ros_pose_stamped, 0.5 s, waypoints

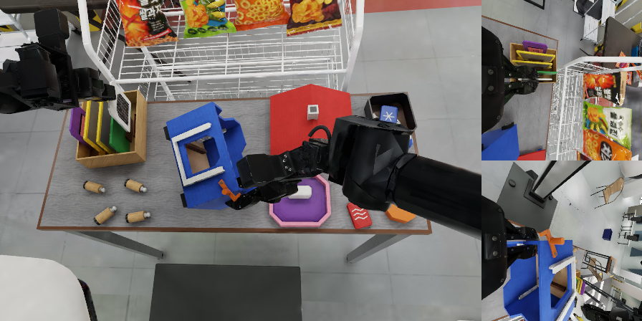R 333 -82 127, -10 73 -68, 95 27 15, 6. L 577 197 190, 42 4 -90, 8 -100 -1, 5. Camera 135 -192 839, 37 11 -92, 0 -99 -12
right_pose: {position: {x: 0.3327, y: -0.0822, z: 0.1268}, orientation: {x: -0.530, y: -0.747, z: -0.294, w: 0.275}}
right_gripper: {position: 0.0061}
left_pose: {position: {x: 0.5773, y: 0.1968, z: 0.1898}, orientation: {x: -0.975, y: -0.039, z: -0.218, w: 0.011}}
left_gripper: {position: 0.0049}

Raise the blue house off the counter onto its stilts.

right_pose: {position: {x: 0.3158, y: -0.0814, z: 0.0919}, orientation: {x: -0.585, y: -0.628, z: -0.349, w: 0.377}}
right_gripper: {position: 0.0000}
left_pose: {position: {x: 0.5781, y: 0.1930, z: 0.1933}, orientation: {x: -0.975, y: -0.038, z: -0.221, w: 0.007}}
left_gripper: {position: 0.0000}
